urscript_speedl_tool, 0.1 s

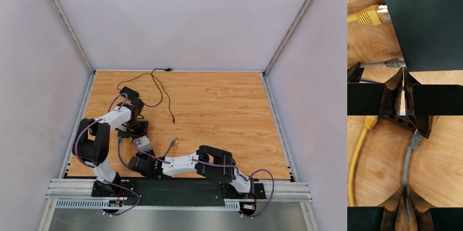R -143 943 327, -33 55 77, 91 -2 40, 5. L -156 931 414, 5 100 -6, 21 5 98, 0. Camera 963, 0 86 51, 100 0 0

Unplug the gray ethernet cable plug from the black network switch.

speedl(in_tool([-0.013, -0.011, -0.021, 0.00, 0.00, 0.00]), a=5) # right
rq_move(255) # right
speedl(in_tool([0.001, 0.001, -0.009, -0.01, 0.02, 0.01]), a=5) # left
rq_move(255) # left
